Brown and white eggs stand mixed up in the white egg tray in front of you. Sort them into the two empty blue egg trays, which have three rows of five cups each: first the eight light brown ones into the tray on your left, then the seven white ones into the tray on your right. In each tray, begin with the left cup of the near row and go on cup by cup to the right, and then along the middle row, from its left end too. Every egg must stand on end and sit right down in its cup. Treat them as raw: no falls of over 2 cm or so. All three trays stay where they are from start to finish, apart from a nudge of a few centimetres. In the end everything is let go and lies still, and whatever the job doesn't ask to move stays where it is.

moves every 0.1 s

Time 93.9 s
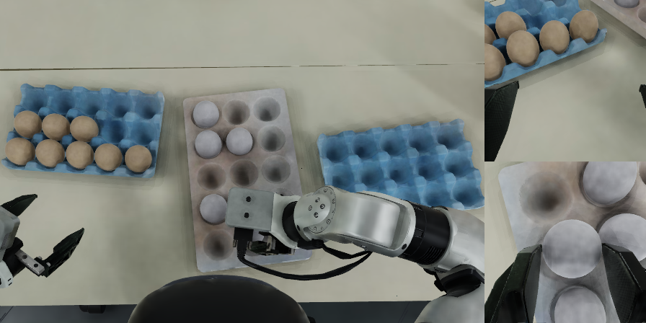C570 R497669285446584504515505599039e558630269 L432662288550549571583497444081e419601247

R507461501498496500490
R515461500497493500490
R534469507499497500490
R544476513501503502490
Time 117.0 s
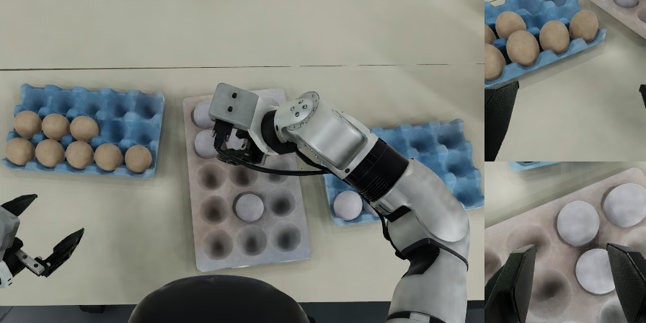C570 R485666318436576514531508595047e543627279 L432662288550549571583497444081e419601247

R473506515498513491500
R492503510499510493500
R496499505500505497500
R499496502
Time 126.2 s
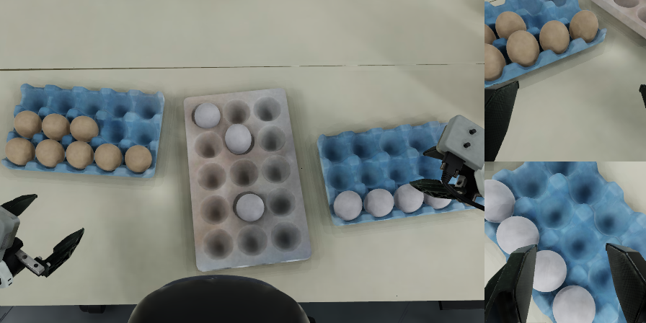C570 R557663306441574531551505586046e574619247 L432662288550549571583497444081e419601247

R436502519501486503500
R437502520500493502500
R436502521
R437502521
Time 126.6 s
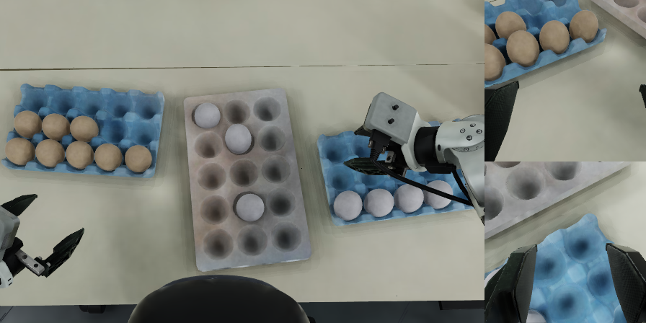C570 R531662315433570524539506592046e568625259 L432662288550549571583497444081e419601247

R436502522499500500500
R437503522
R438502523
R440504524499506498500
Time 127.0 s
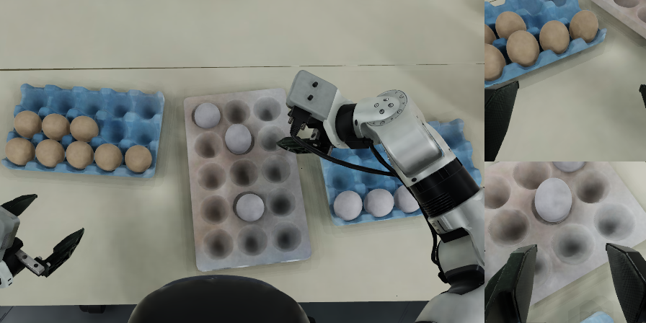C570 R510663322432569523538507592046e558629270 L432662288550549571583497444081e419601247

R440505524499510498500e447509528
R441508525499516496500e440507523
R440507527499520495500
R458504524498524493500
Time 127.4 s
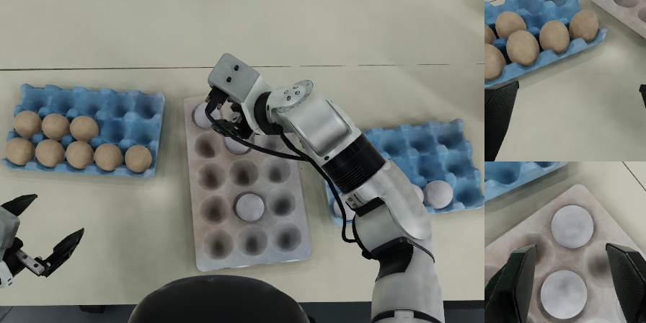C570 R486666330437572530551508586046e537631280 L432662288550549571583497444081e419601247

R475504518497526493500
R493502511498518495500
R497498505499508498500
R499495502
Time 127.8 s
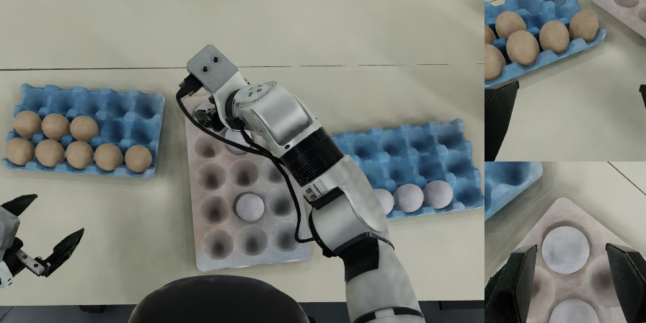C570 R481669335451577541570508571046e525629281 L432662288550549571583497444081e419601247

R495494500
R493493500502498499500
R493493500502497499500
R495495500
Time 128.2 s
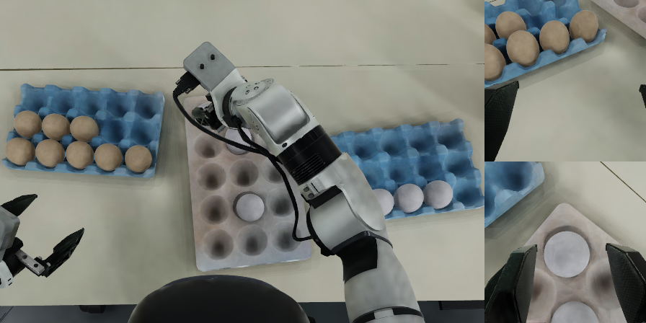C570 R480667335451577541570507571046e524629281 L432662288550549571583497444081e419601247

R497499499
R498499500
R498498500
R499498500
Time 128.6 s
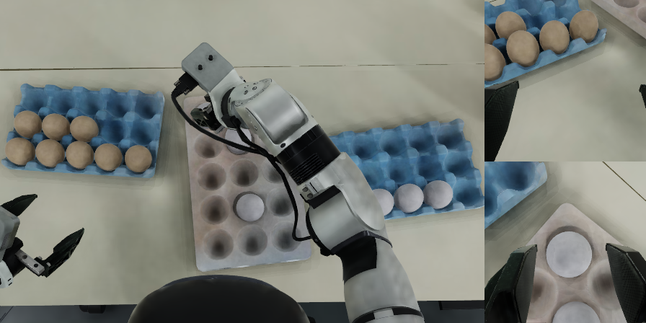C570 R480667335451577541569506572046e524628281 L432662288550549571583497444081e419601247

hold
hold
hold
hold
R501505499
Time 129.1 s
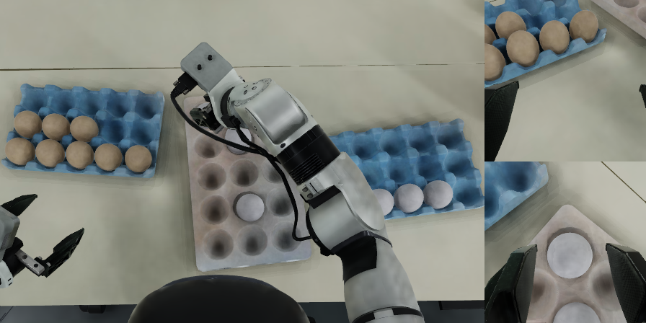C570 R479667335451577541569506572046e524629281 L432662288550549571583497444081e419601247

R502510498
R501517498
R501520499
R501518501
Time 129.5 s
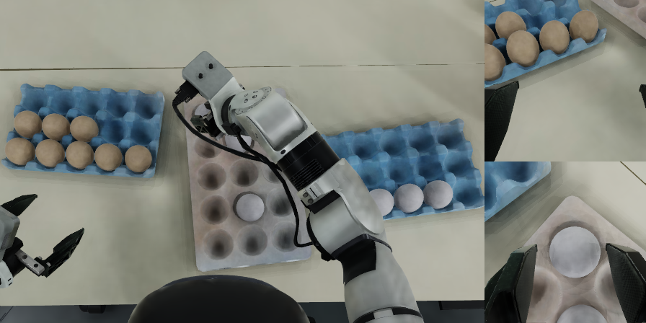C570 R479672334450577540569507573046e524631280 L432662288550549571583497444081e419601247

R501516502
R500511502
R500508501
R501505500
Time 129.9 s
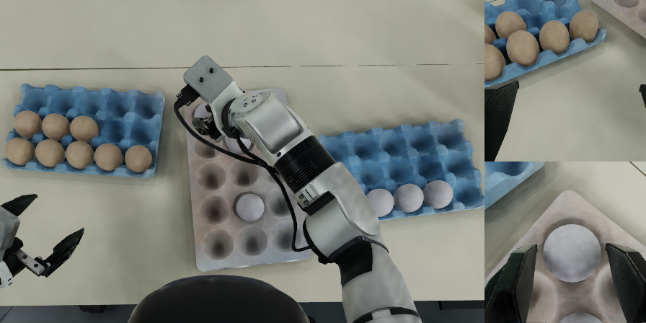C570 R479675335451577541569506572046e523632280 L432662288550549571583497444081e419601247

R501503500
R500502500500500500481
R500502500500501500481
R501502499500501500488
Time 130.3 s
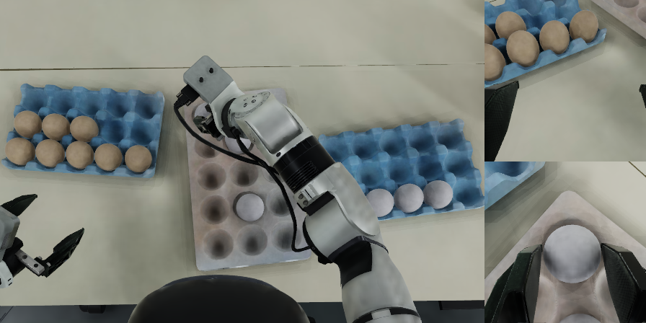C570 R479675335450576541569506572039e523632280 L432662288550549571583497444081e419601247

R501502499500500500488
R500502498499500500488
R501502499
R501502499
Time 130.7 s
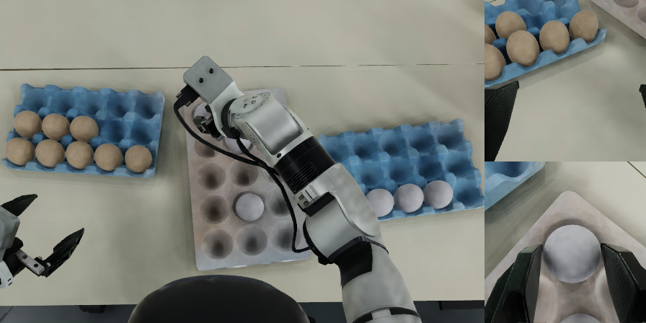C570 R479675335450576541569506572039e523632280 L432662288550549571583497444081e419601247

R500494501
R499487503
R499474504
R497462504
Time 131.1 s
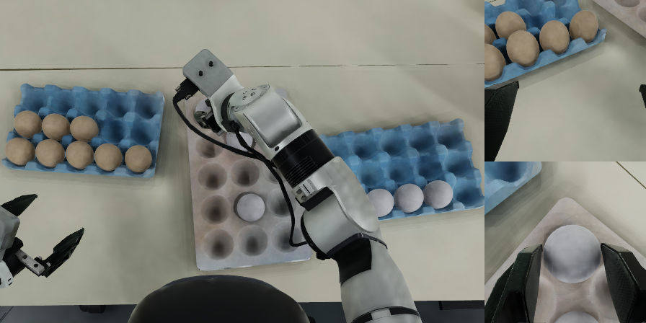C570 R480672335452578541570506571039e523630281 L432662288550549571583497444081e419601247

R505457499502496503490
R514456494503493505490
R533462486505492505490
R546471477504491505490
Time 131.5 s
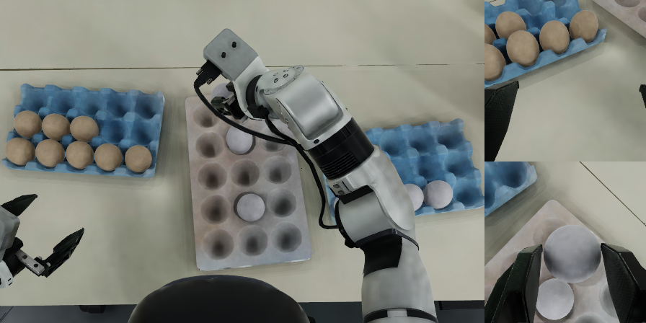C570 R490659334448575541567506574039e534627281 L432662288550549571583497444081e419601247

R555481473503491505490
R553485473504491506490
R552489475503494505490
R552488478503496504490
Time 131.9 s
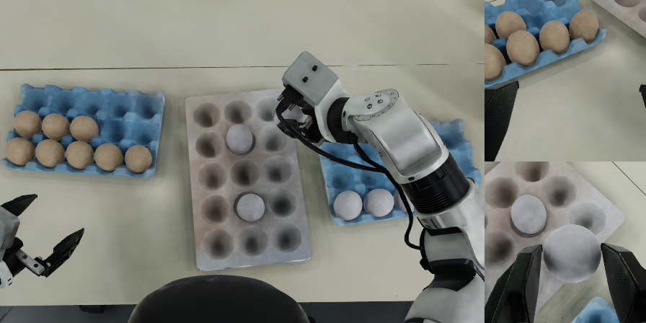C570 R513657324445574538563507577039e556629271 L432662288550549571583497444081e419601247

R554487481503498503490
R556488482503500503490
R557488482503501503490
R558487483503501503490
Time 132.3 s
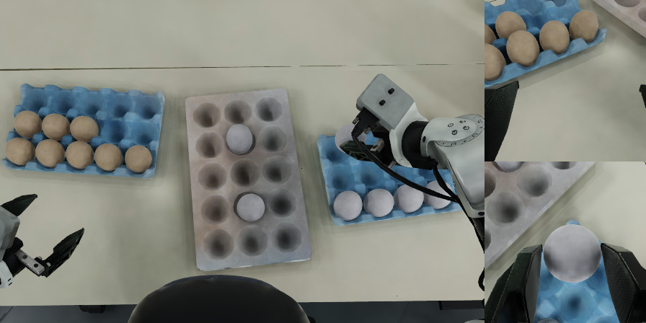C570 R532658317446575538564508576039e568626259 L432662288550549571583497444081e419601247

R559486485504501502490
R561486487504501502490
R564487487505502500490
R566488487504504499490
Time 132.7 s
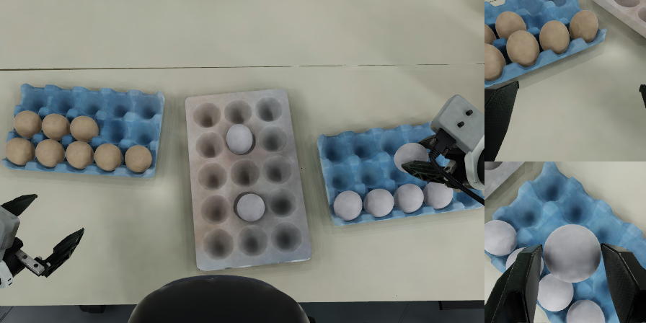C570 R556657308445574539566510574039e574620247 L432662288550549571583497444081e419601247

R568491485503507497490
R568494484502509496490
R555507487500510495490
R540518491499511495490
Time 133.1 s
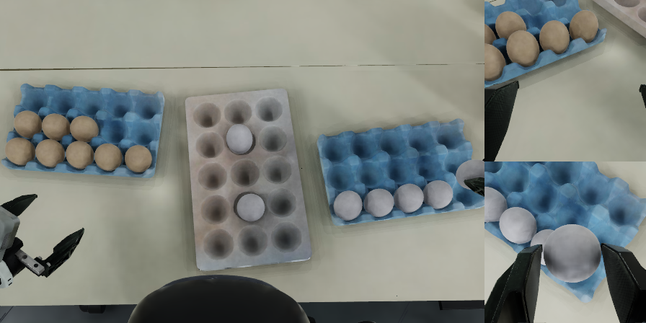C570 R576659303452576543574508567039e575619243 L432662288550549571583497444081e419601247

R522523496497510495490
R514522499496511495490
R509510501498508496490
R505502501500504498490
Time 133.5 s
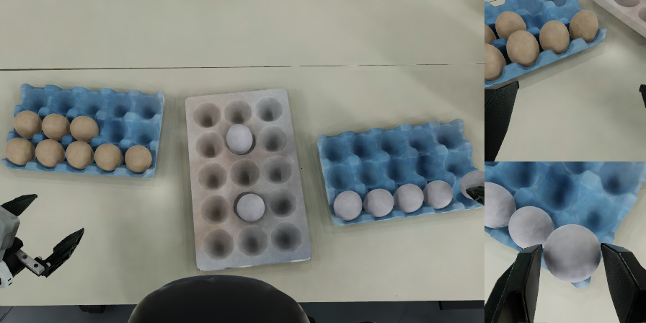C570 R579666302459580544580508560039e575622243 L432662288550549571583497444081e419601247

R504498500
R504496500
R504496500
R504495501
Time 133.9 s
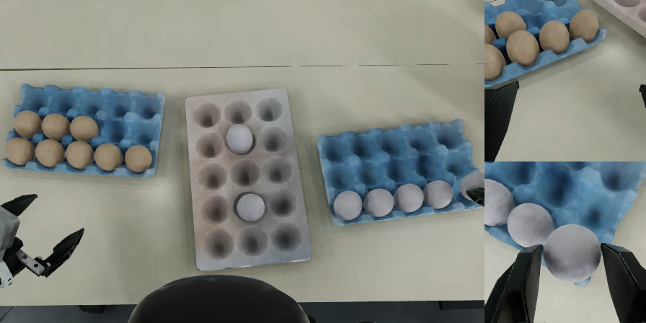C570 R579666302460580544580508559039e575622243 L432662288550549571583497444081e419601247

R503496501
R502497501
R502498501
hold
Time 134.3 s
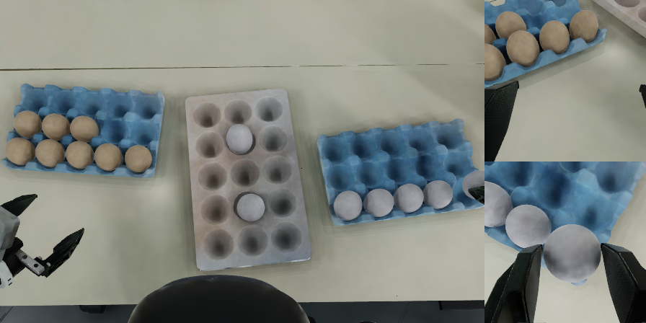C570 R580666302460580545581507559039e575621243 L432662288550549571583497444081e419601247

hold
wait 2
R499506499
R498512498
R498519498
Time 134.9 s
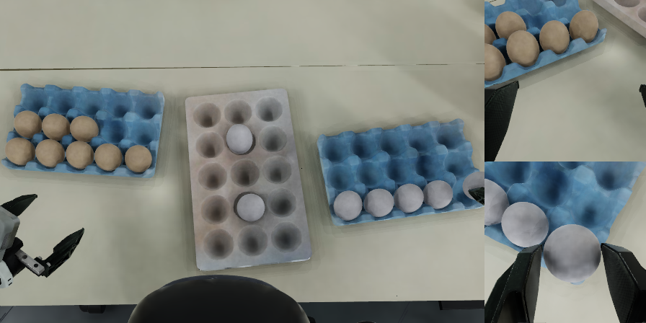C570 R580667302460580545581507558039e575622243 L432662288550549571583497444081e419601247

R497522499
R499520500
R501517500
R501511500
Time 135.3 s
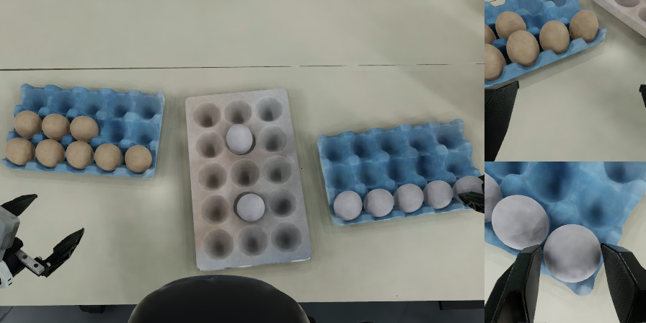C570 R579673302460580545581507559039e574626243 L432662288550549571583497444081e419601247

R501507499
R500503500499500500514
R499502500499500500505
R499503499
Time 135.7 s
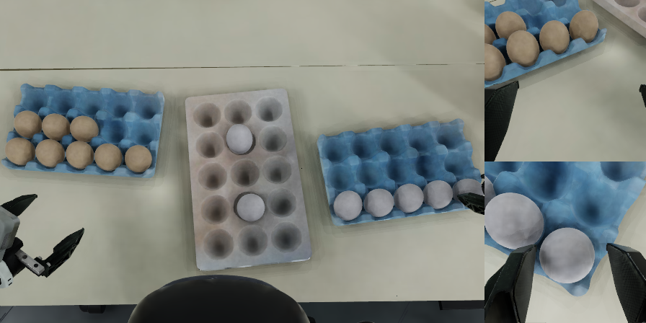C570 R580673303461580546581506559045e574626244 L432662288550549571583497444081e419601247

R499504498
R499503498
R499502499
hold
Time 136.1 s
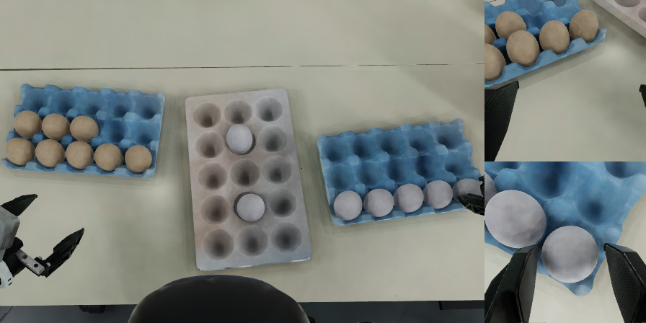C570 R580674302460580545581507558044e574626244 L432662288550549571583497444081e419601247

hold
hold
R501493501
R501485502
R501476502
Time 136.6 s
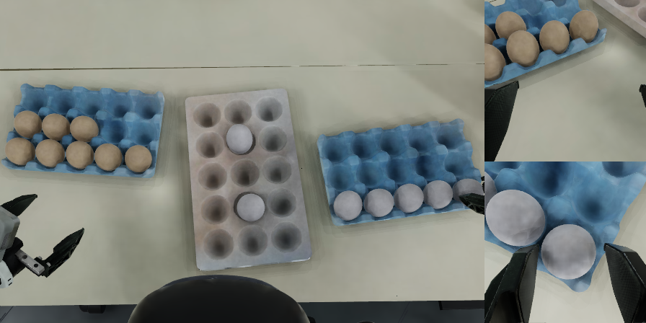C570 R580672302461581544581507558044e574625244 L432662288550549571583497444081e419601247

R501470502
R490474503504495503500
R481480505505490504500
R460487510506484505505
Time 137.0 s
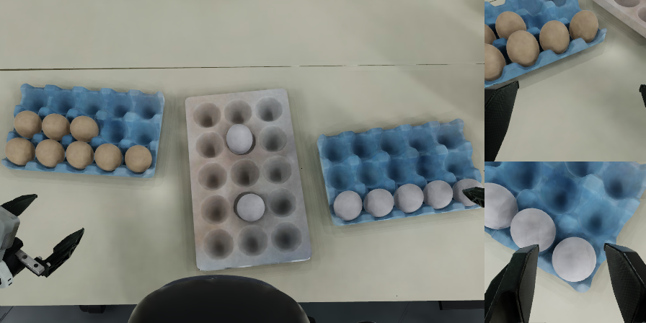C570 R578666302458580544578507562044e575622243 L432662288550549571583497444081e419601247

R445490514506482504505
R433494516504483504500
R431497516502485503500
R432499515501489501500
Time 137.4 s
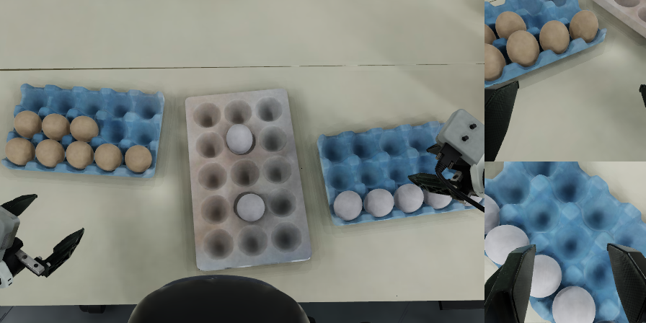C570 R555663309445575537562506578048e573624247 L432662288550549571583497444081e419601247

R434501514499491499500
R435502513498493498500
R436503513498493498500
R438504512498494497500
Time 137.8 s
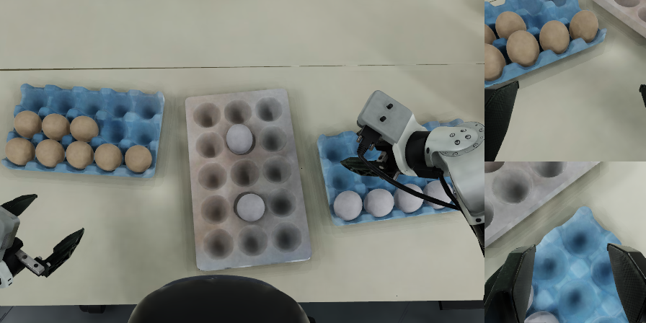C570 R530663314441575531553507584048e568628258 L432662288550549571583497444081e419601247

R439503513498494497500
R439504513498496496500
R440506514497498495500
R441509515497501493500
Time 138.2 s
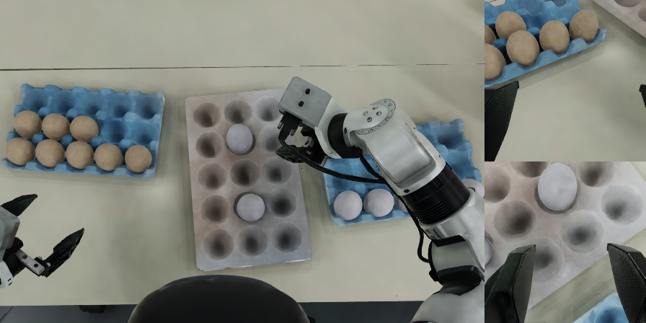C570 R510664318441577525548508587048e557631271 L432662288550549571583497444081e419601247

R442509517497503491500
R457508514496507491500
R474506512496510491500
R492503508498508493500
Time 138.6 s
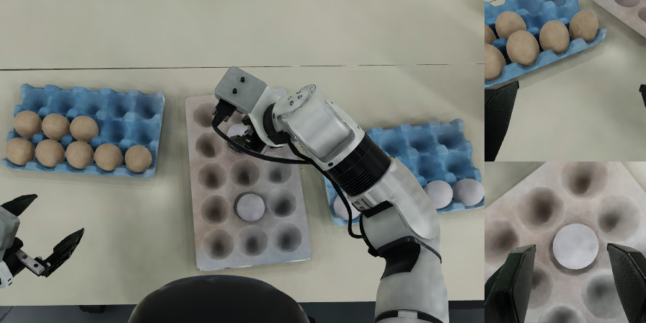C570 R492667323451584523554509584048e538630280 L432662288550549571583497444081e419601247

R496499504500504497500
R500496504
R496494502
R495495501
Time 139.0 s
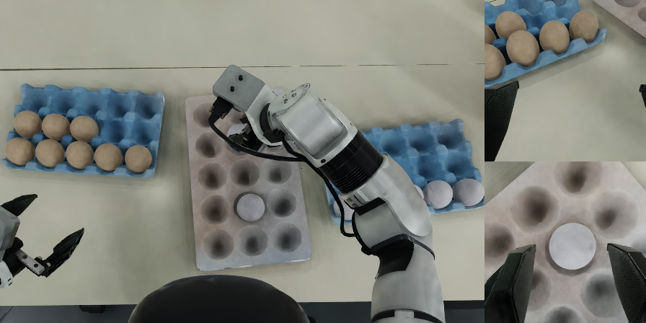C570 R493668324453585524557508582048e537629280 L432662288550549571583497444081e419601247

R495495501
R496495501
R497496501
R498497501
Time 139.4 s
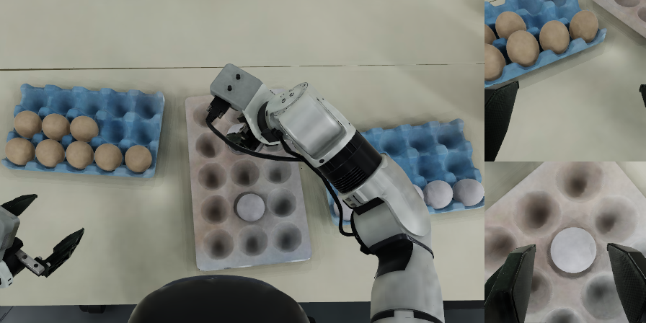C570 R492667324453584525556507582048e536629281 L432662288550549571583497444081e419601247

hold
hold
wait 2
R502505499
R504510498
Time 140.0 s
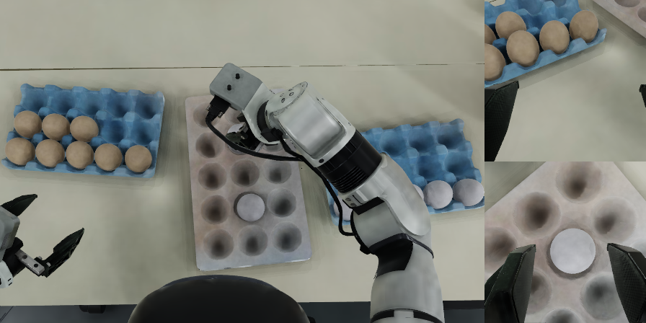C570 R492667324453584525556507582048e536629280 L432662288550549571583497444081e419601247

R503516498
R503519500
R501518502
R500516501
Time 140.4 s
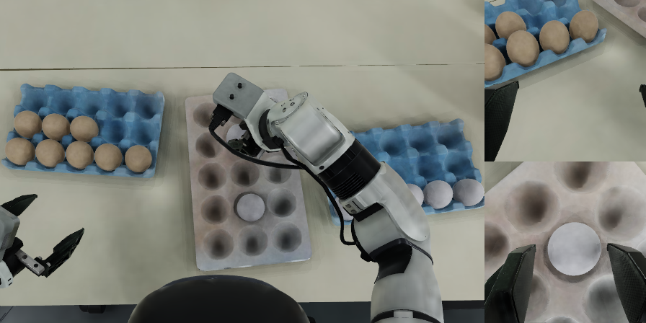C570 R492673324452584525556507582048e537632279 L432662288550549571583497444081e419601247

R500510501
R501507501
R501505500
R501504499
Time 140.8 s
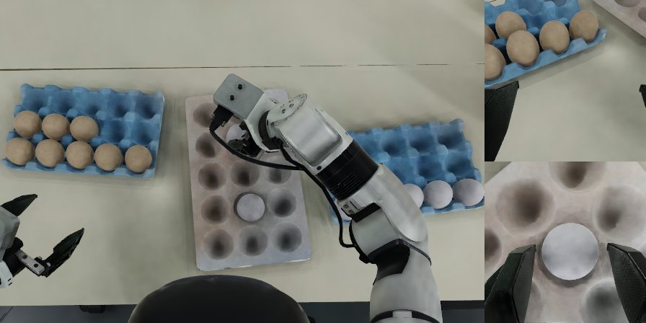C570 R492674325453584526557507582048e536633279 L432662288550549571583497444081e419601247

R500503499500499499478
R500503499500499499478
R500503499500500499488
R501502499499500500489
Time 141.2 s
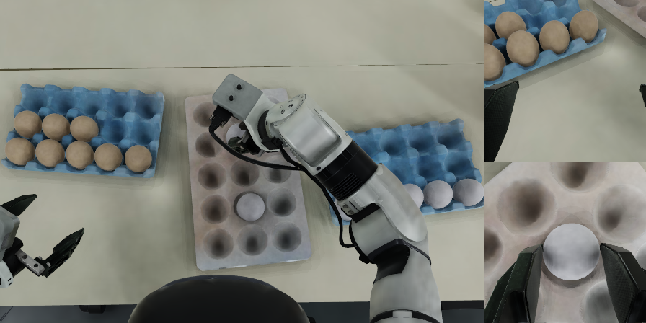C570 R492674325453584526556506583038e536633279 L432662288550549571583497444081e419601247

R501502498499500500489
R501502498499500500489
R501502499
R501502499
R500495501
R499488503
R500474503
R498462504
R506459498503495505490
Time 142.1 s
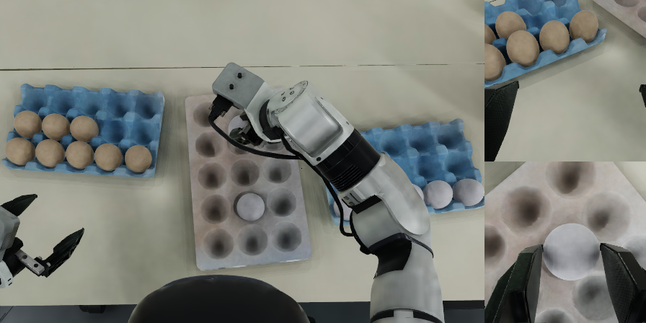C570 R493667325454585525556506582038e538629280 L432662288550549571583497444081e419601247

R512462493505490509490
R531469484508491510490
R540476476509494511490
R549481473510501509490
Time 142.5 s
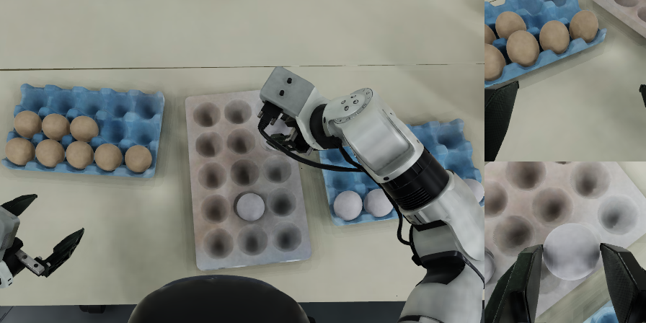C570 R509662319447580527553506585038e554629273 L432662288550549571583497444081e419601247

R548481474510504508490
R549484476510507506490
R552487478511509505490
R537495485509510503490
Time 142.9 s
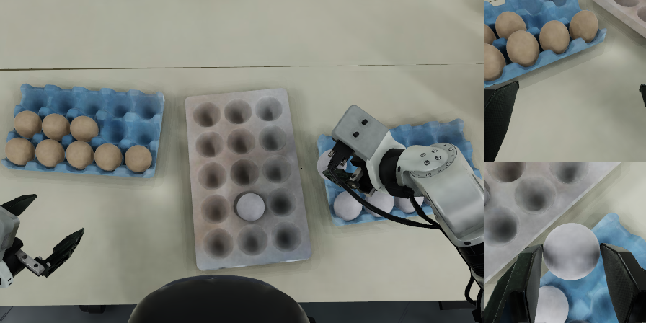C570 R526662309447577535560505580038e568631256 L432662288550549571583497444081e419601247

R524501494507511500490
R509503504503514497490
R507507506498517494490
R503504505497512495490e494503511
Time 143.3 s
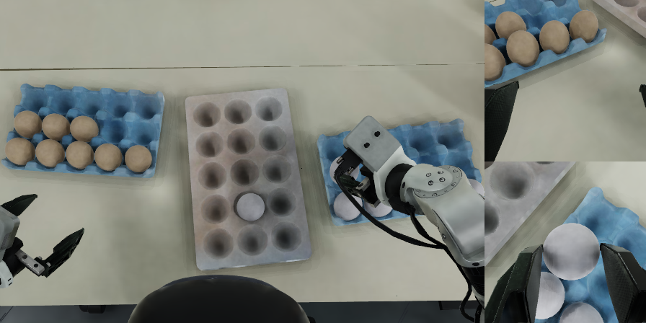C570 R531665308455577545572501570038e569635252 L432662288550549571583497444081e419601247

R505501502498506497490e499497504
R505499500
R501498502
R501497502
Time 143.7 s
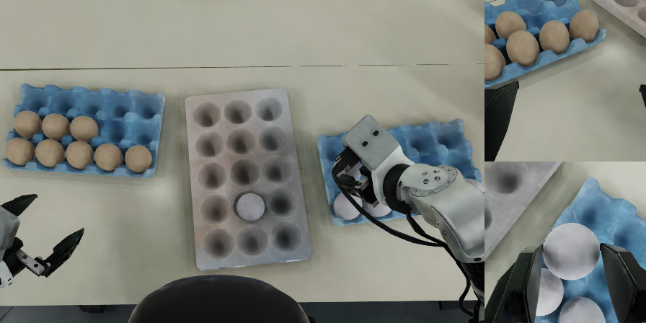C570 R532666308459580545575501566038e569635253 L432662288550549571583497444081e419601247

R501497502
R501497502
R501498502
R501498501
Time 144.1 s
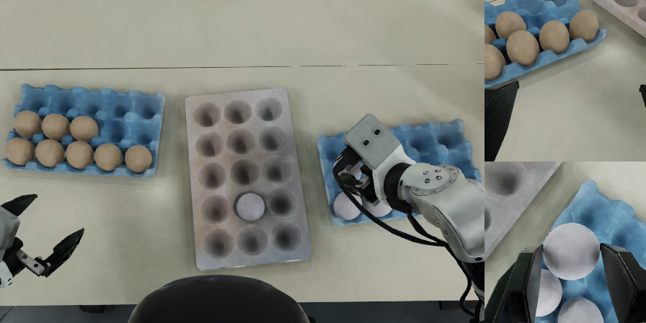C570 R532666308459579546575501566038e569634253 L432662288550549571583497444081e419601247

hold
hold
hold
hold
R499506498
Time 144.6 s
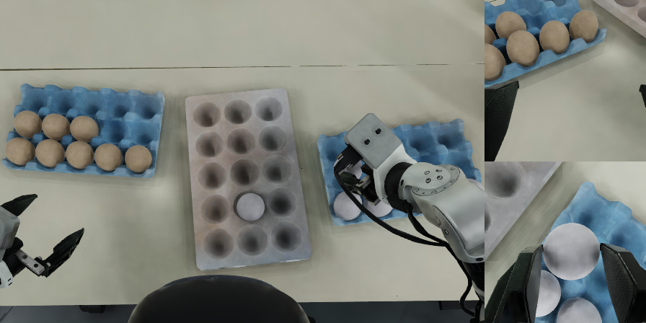C570 R532665308459579546575501566038e569635253 L432662288550549571583497444081e419601247

R498511496
R498516498
R498519500
R499518503
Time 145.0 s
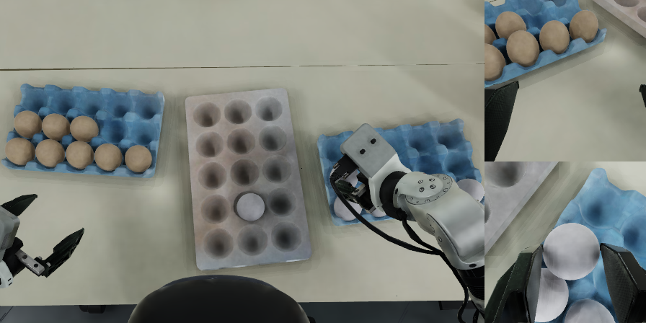C570 R532671307459579546575501566038e569637251 L432662288550549571583497444081e419601247

R500515504
R500511503
R500506502
R499503501500500500514
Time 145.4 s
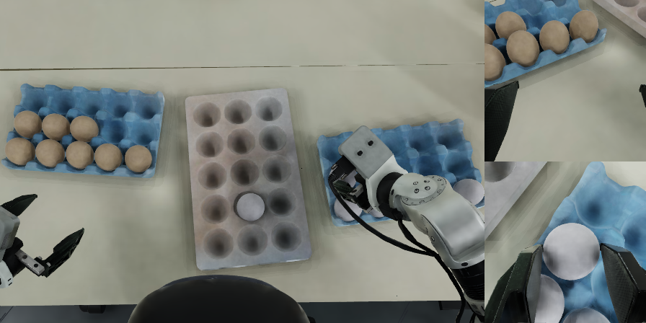C570 R532674308460579546576501565038e568638251 L432662288550549571583497444081e419601247

R499502501
R499502501
R499502501500500500492
R500493503501500500491
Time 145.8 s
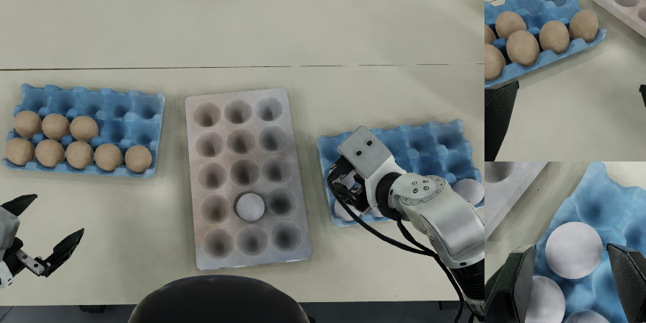C570 R532674308459579546576501565047e568638251 L432662288550549571583497444081e419601247

R500486505500500499494
R501477503
R500473500e504481508
R496479494503498505500e508488493
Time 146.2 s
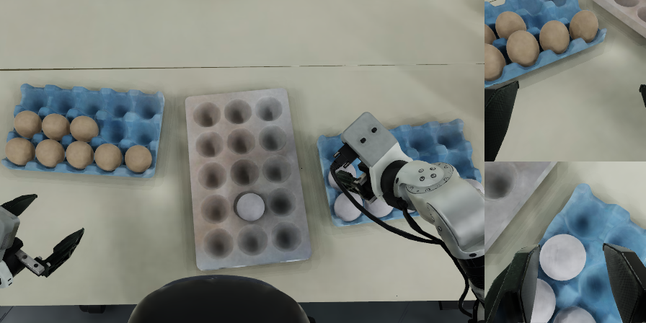C570 R532667310460579547575499566042e568635254 L432662288550549571583497444081e419601247

R488484491508495510500
R472489488510489513506
R460486489510484512506
R454491486505481508500
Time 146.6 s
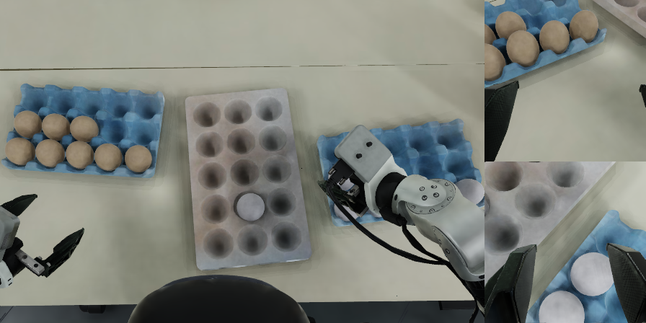C570 R523663305445568548567502574047e570635249 L432662288550549571583497444081e419601247

R454497483500481503500
R455501482497481499500
R456504480495481498500
R458507478493481497500
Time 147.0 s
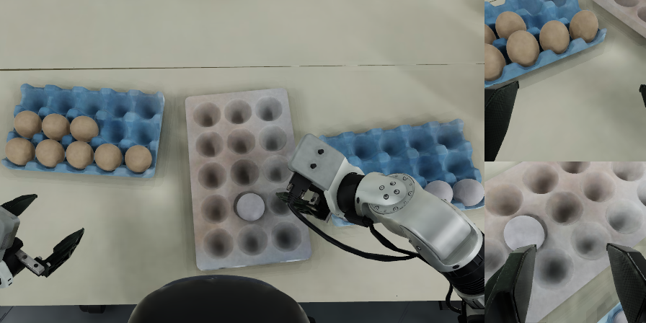C570 R509661302435567536550502586047e566637256 L432662288550549571583497444081e419601247

R459509477493481496500
R470513481492486491500
R481517485491490487500
R493517492491496483500
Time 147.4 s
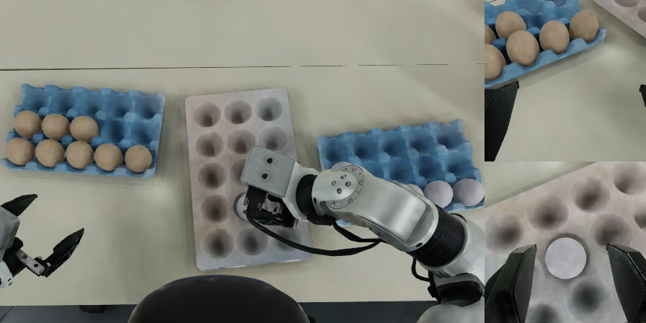C570 R497663296437575518532505594047e558636267 L432662288550549571583497444081e419601247

R500516496491499481500
R503511497494500487500e487487515
R504508497496501493500e497490506
R503504496497500498500
